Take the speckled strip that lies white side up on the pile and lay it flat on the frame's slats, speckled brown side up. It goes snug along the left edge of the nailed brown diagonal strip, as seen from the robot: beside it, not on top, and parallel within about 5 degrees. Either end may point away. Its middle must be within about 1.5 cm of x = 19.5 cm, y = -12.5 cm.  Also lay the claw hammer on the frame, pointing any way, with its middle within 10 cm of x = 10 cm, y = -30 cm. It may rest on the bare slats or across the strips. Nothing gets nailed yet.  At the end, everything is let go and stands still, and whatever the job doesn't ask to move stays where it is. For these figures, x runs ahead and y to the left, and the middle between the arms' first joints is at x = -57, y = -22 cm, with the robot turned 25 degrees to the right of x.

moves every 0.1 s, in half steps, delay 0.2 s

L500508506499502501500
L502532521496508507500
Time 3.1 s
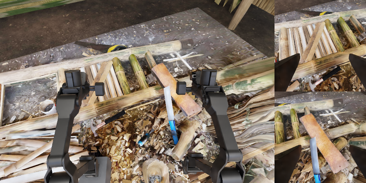C556 R570658366501564577600499500086 L438657361498564577600500503087

L503568538492514514500
L503604549488522522500
L503634552484530526500
L505660545481536529500
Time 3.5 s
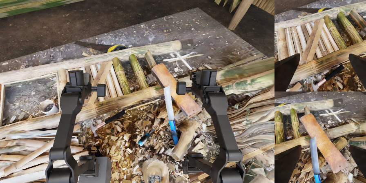C556 R570658366501564577600499500086 L438664365498567575600505498087

L508680529480540533500
L510690510480542533500
L512692487480546531500
L511684464481546529500
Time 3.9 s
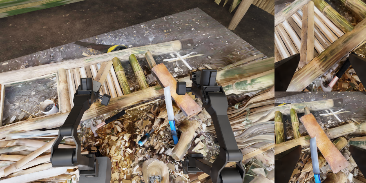C556 R570658366501564577600499500086 L439700374502577564592524468087

L512668446483546528500
L510646433484544523500
L510620427485540519500
L507592433488532516500
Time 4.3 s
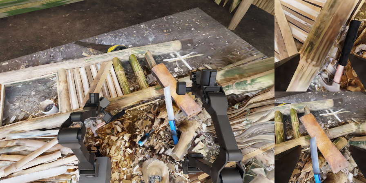C556 R570658366501564577600499500086 L442735365505585552571534438087

L505564447492524512500
L503536467495514506500
L501514487499506501500
hold
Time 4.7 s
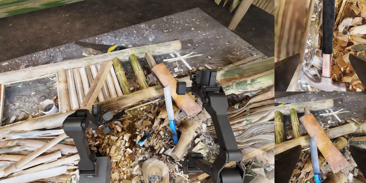C556 R570658366501564577600499500086 L443752353507590544552534422087

hold
hold
hold
L500502503501500501493
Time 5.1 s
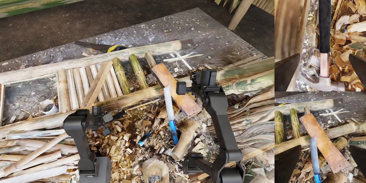C556 R570658366501564577600499500086 L443753352508590543551534421087

L500506503501500501493
L500508503
L500508503
L500508503
L502508504500500500494
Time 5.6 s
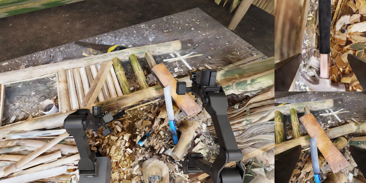C556 R570658366501564577600499500086 L444754352508590544551534421081

L500510503500500500495
L500508506
L500508506
L500508506
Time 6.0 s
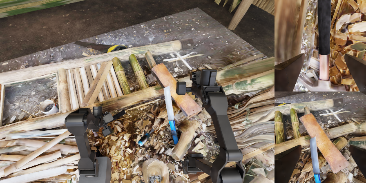C556 R570658366501564577600499500086 L444756353508590543551534421071

L502508504500498500493
L500510503500498500494
L499508504
L499508504
